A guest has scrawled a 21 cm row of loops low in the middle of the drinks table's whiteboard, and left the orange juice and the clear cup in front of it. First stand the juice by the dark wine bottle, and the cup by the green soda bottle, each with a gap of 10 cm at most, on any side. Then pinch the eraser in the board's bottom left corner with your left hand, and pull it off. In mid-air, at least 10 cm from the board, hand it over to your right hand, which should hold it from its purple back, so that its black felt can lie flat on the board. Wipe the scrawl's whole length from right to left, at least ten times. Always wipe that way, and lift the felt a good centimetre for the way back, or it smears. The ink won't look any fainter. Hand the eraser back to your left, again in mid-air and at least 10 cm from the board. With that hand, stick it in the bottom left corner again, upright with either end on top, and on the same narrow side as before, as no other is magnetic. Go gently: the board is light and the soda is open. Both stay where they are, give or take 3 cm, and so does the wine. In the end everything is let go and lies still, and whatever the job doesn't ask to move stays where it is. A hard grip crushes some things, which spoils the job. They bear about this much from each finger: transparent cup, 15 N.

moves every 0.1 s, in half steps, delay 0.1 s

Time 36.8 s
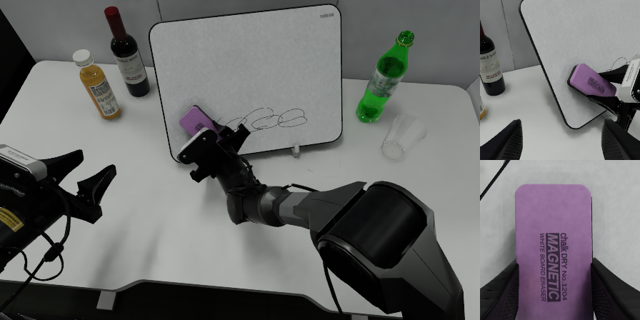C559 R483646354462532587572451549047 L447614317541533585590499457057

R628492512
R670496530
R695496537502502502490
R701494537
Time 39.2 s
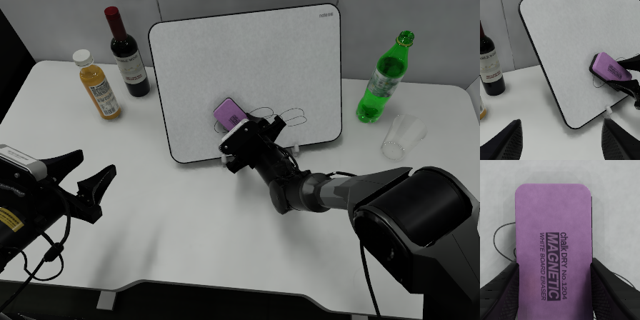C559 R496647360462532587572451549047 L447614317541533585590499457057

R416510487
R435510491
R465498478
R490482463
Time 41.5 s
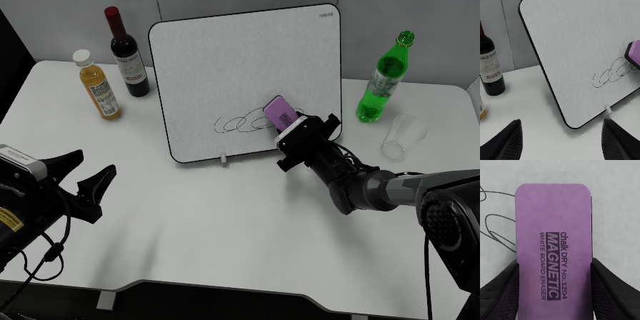C559 R531645361465533588573451548047 L447614317541533585590499457057

R620512533
R560516536
R514526535
R474526523
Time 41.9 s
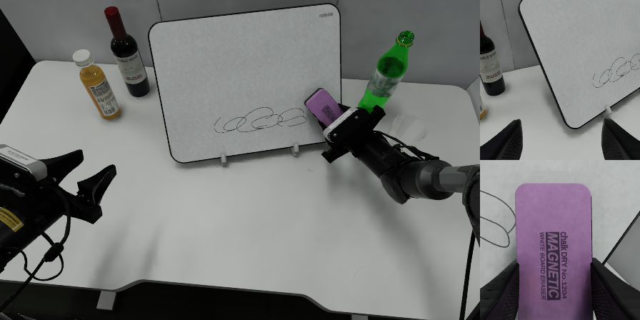C559 R550646366464533587572450548047 L447614317541533585590499457057

R453520513
R430512503
R417510497
R402508490
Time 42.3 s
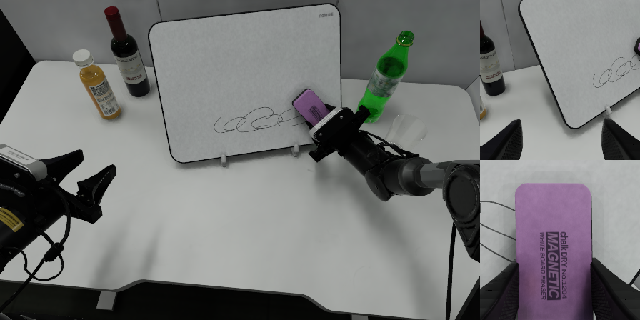C559 R542648367462532587572451549047 L447614317541533585590499457057

R394512485
R389516480
R387518478496502500490
R387516480
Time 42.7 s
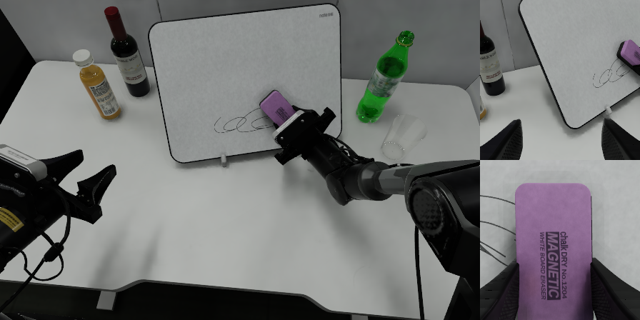C559 R523647365462531587572451549047 L447614317541533585590499457057

R387514482
R385510482
R385510482
R389512482
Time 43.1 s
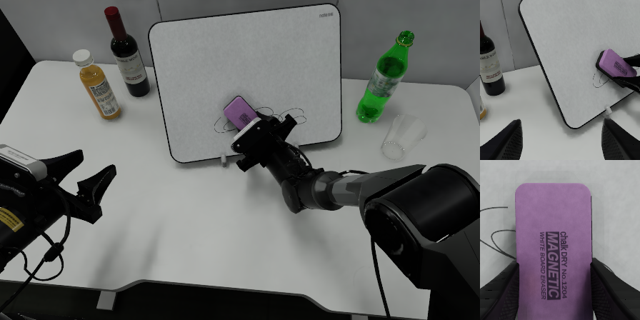C559 R503647361462530587572451549047 L447614317541533585590499457057

R393512481
R412514485
R428514490
R459500476
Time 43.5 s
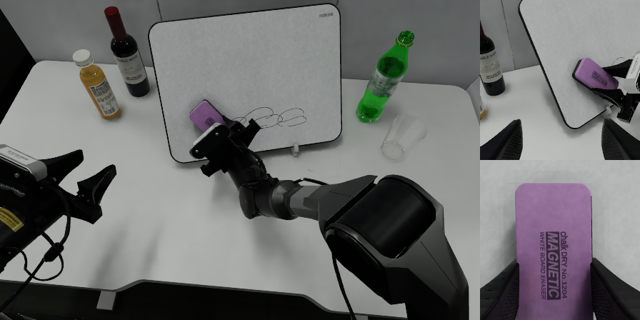C559 R487647358463530588572450548047 L447614317541533585590499457057

R482486462
R529486471
R567488487
R622498511
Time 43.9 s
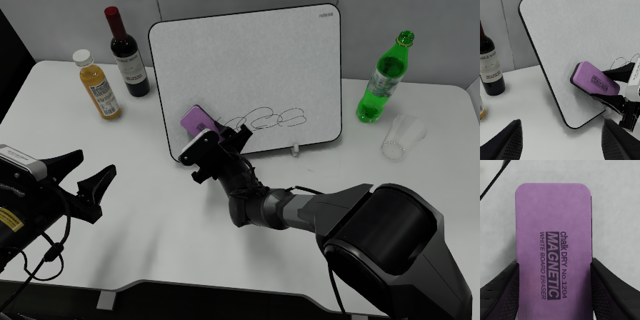C559 R486645353463532587572450549047 L447614317541533585590499457057

R664500529
R691500536
R697498535
R691498534
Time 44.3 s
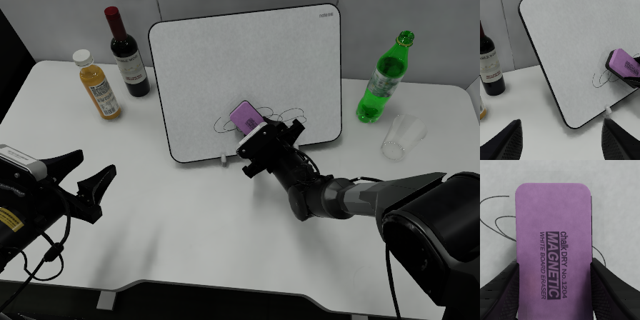C559 R514645358465533587572450548047 L447614317541533585590499457057

R684498531500496502490
R650506532
R620512535
R558518538
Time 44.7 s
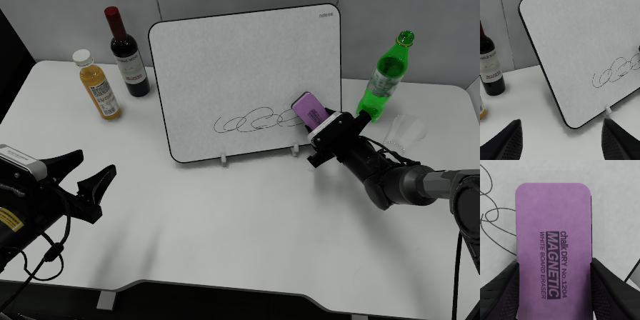C559 R545645363465533588573451548047 L447614317541533585590499457057

R512526535
R474526523
R455520513
R432514501
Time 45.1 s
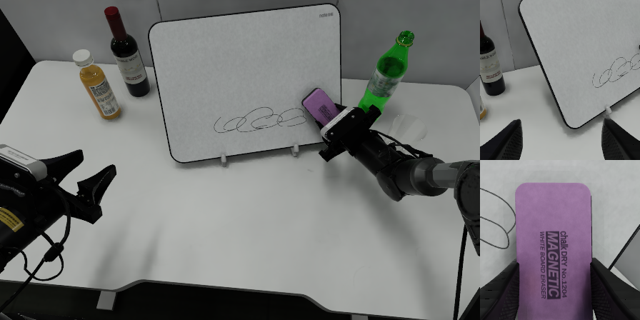C559 R548648368463533587572451549047 L447614317541533585590499457057

R417508497
R402508490
R392512483
R385516478
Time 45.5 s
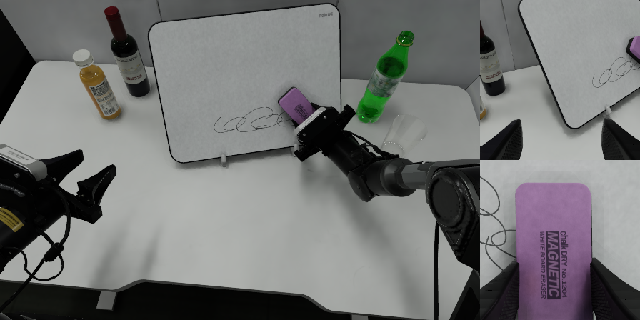C559 R533647367462530587572451548047 L447614317541533585590499457057

R385520476
R387518478
R387514482
R387510482
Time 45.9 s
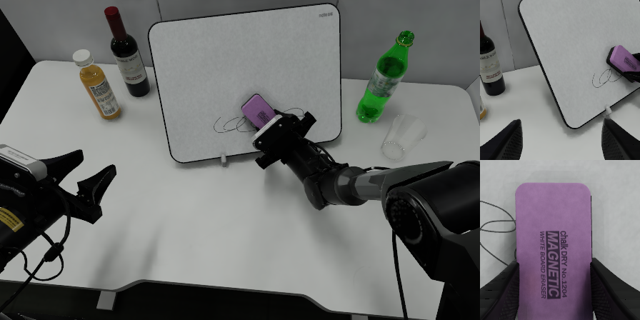C559 R513647363462531587572451549047 L447614317541533585590499457057

R385510482
R389512482
R392512483496500500490
R412514485
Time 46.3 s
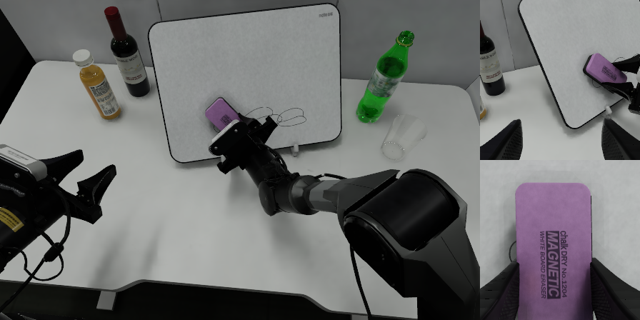C559 R494647360463531588572451548047 L447614317541533585590499457057

R428514488
R459502474
R482486460
R493488469
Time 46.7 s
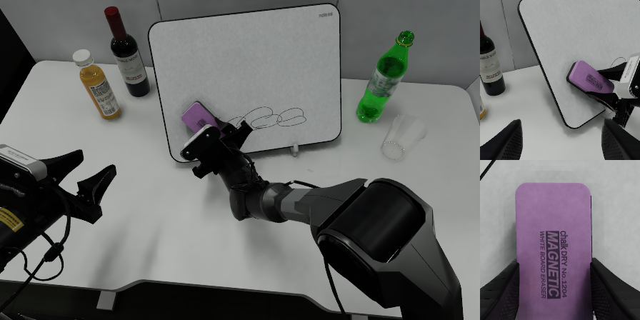C559 R484647357463531587572451548047 L447614317541533585590499457057

R496492482
R497500494
R500506496
R498506496
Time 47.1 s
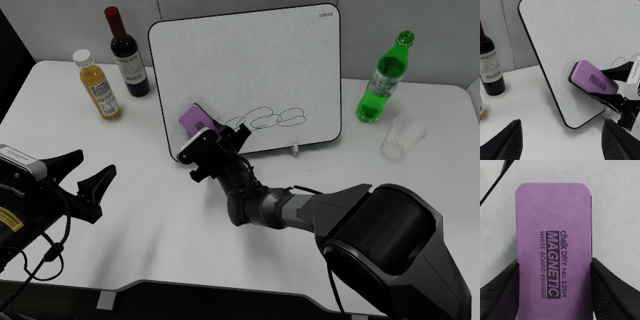C559 R483645354463531587573451548047 L447614317541533585590499457057

R498506496
R498502498
hold
hold
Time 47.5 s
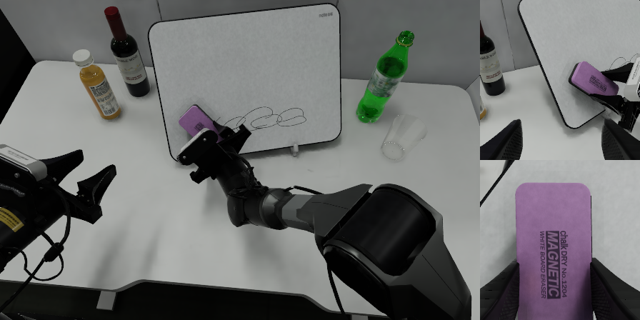C559 R483645354463532587572451549047 L447614317541533585590499457057

hold
hold
R534498500
R569496503
R625496517
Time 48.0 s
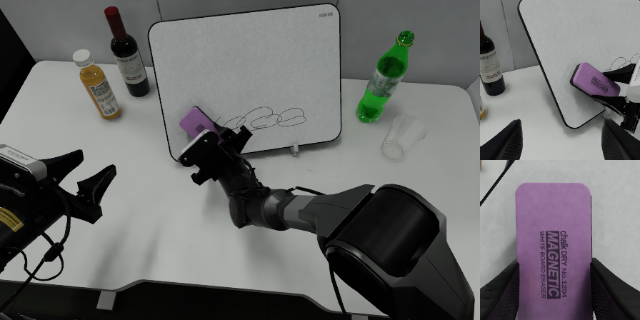C559 R485645352462533586571451550047 L447614317541533585590499457057

R666494532502504502490
R693492540
R701492539
R697492537504498502490
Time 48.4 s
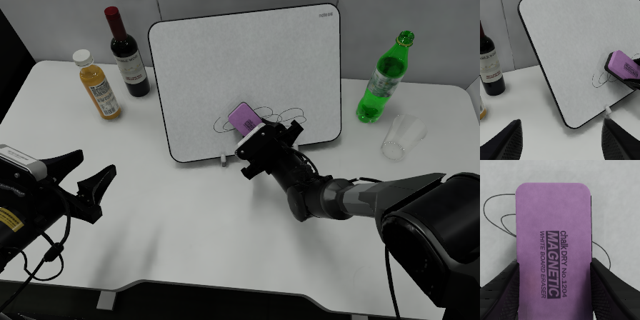C559 R513646357464535587572451549047 L447614317541533585590499457057

R689494534
R655500536
R623508537
R560514538
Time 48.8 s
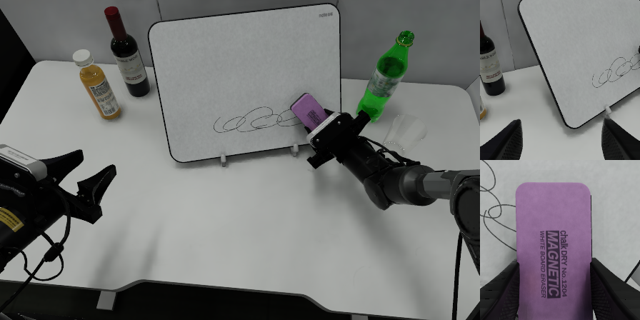C559 R545646363465534587572450549047 L447614317541533585590499457057

R514522535
R474520523
R455514515
R432506505
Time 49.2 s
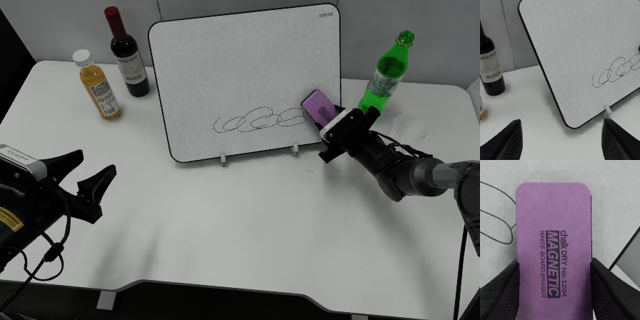C559 R548649367463534586571451550047 L447614317541533585590499457057

R419502499
R402504490
R392508485
R389512482
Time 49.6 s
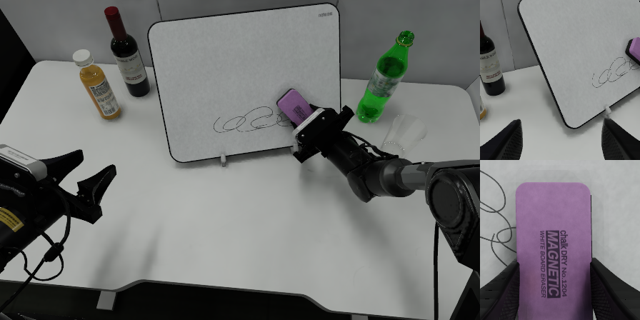C559 R533647367462532587571450550047 L447614317541533585590499457057

R389514480
R389510482496504502490
R390506486
R390506486
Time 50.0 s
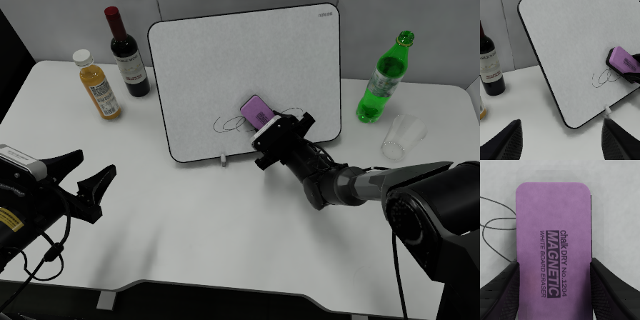C559 R513648362462532586571451550047 L447614317541533585590499457057

R390506484
R392508483
R396508485
R416508489
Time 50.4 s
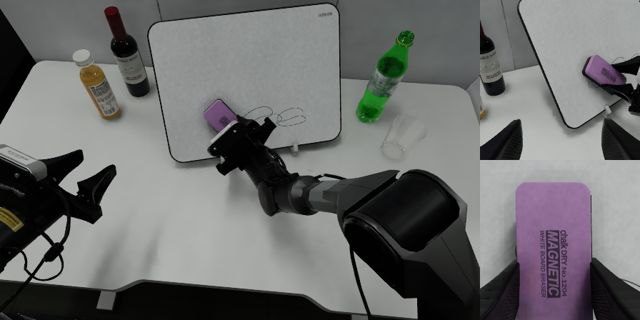C559 R493648359462532587572451550047 L447614317541533585590499457057

R435508493
R466496480
R486482465
R533482474
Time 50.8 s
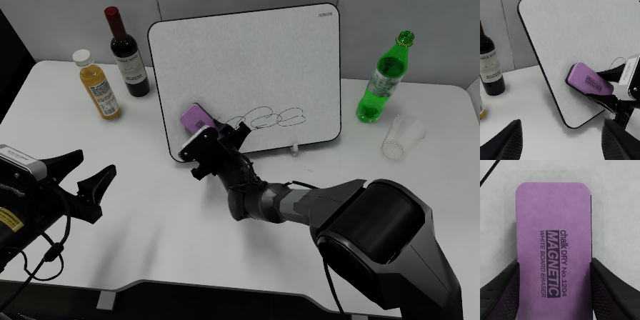C559 R483647356463533587572451550047 L447614317541533585590499457057

R571482490
R628492514
R668494532
R695494539
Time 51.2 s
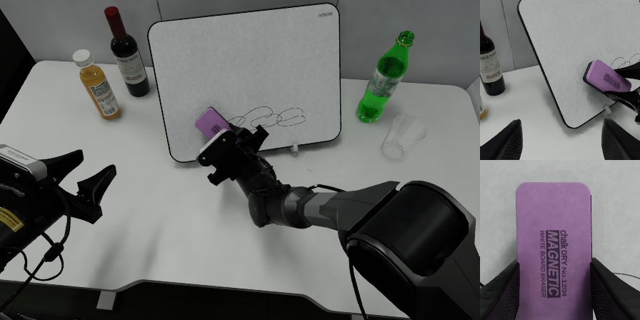C559 R496646353463535586571451551047 L447614317541533585590499457057

R701492541
R695492537504498504490
R689492534
R653500536
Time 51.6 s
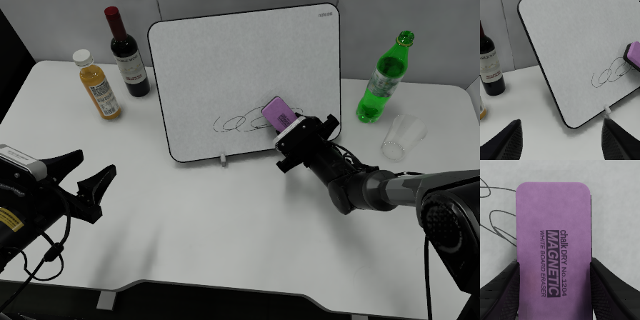C559 R531646360465535587572451549047 L447614317541533585590499457057

R623508537504496502490
R560514538
R514522535
R475520525
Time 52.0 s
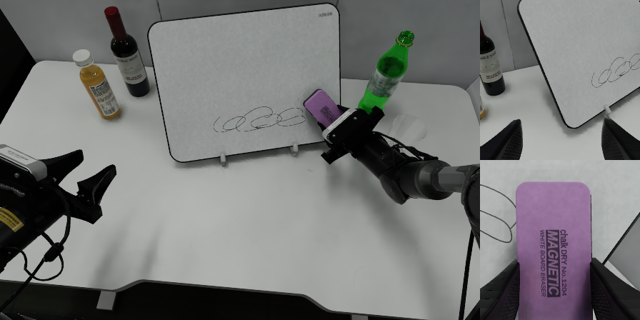C559 R550647366464534587571450549047 L447614317541533585590499457057

R455514515
R432506505
R419504499
R402504490
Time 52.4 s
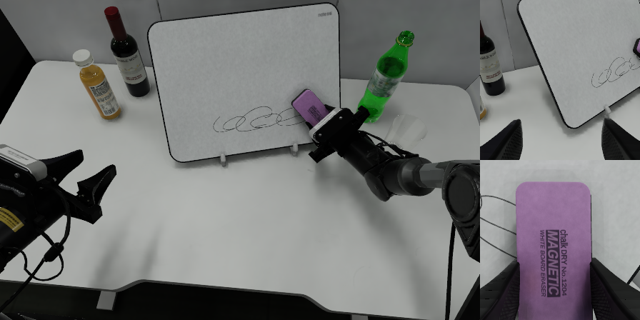C559 R542648367463533587572451549047 L447614317541533585590499457057

R392508485
R387512482496502502490
R389514480
R389510482
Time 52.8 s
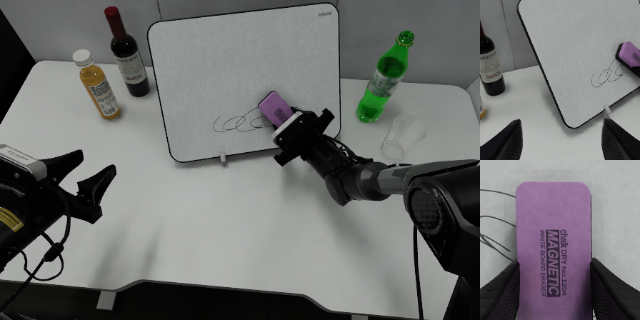C559 R523648365461532587571451550047 L447614317541533585590499457057

R390508484
R390506484
R390508484
R392508485
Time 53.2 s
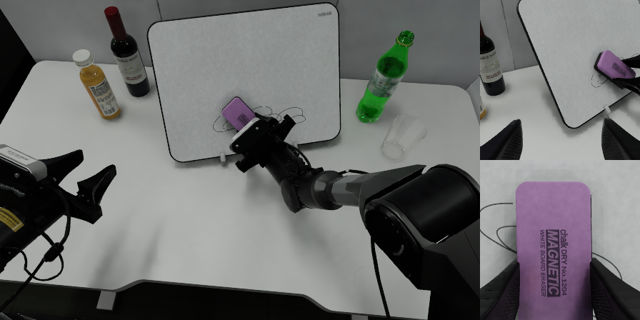C559 R503648361462532586572451550047 L447614317541533585590499457057

R396508485
R416508489
R433510493
R466496480
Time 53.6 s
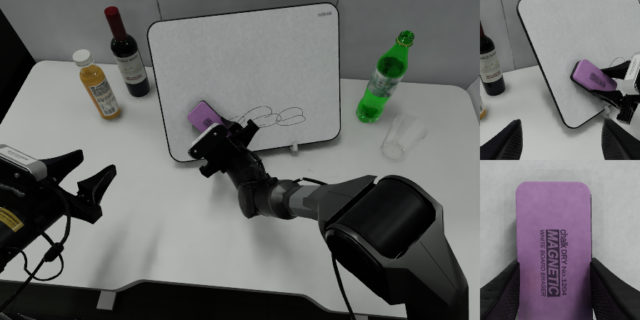C559 R486648358462532587572451550047 L447614317541533585590499457057

R488480463
R499484472
R500488486
R502496498
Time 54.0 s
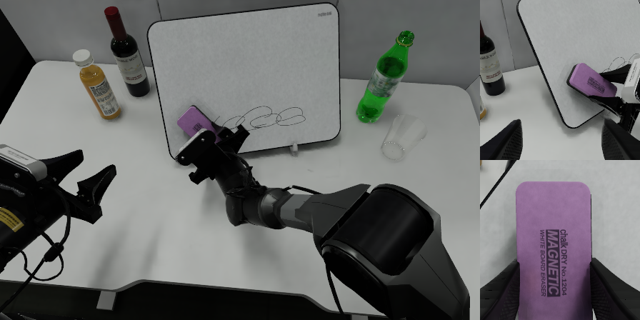C559 R483646353463533587571451550047 L447614317541533585590499457057

R504500502
R504500502
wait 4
R537496504
R571492506
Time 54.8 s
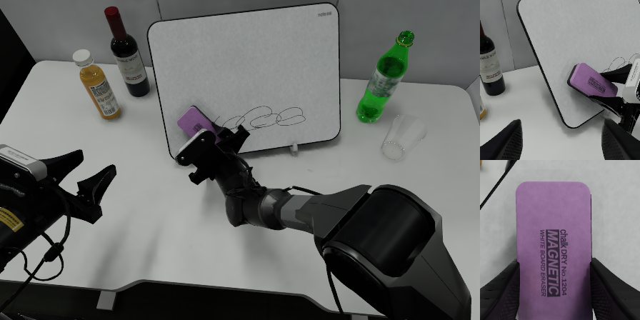C559 R483646353463534586571451550047 L447614317541533585590499457057

R625494519
R664494533
R689496538
R695496535
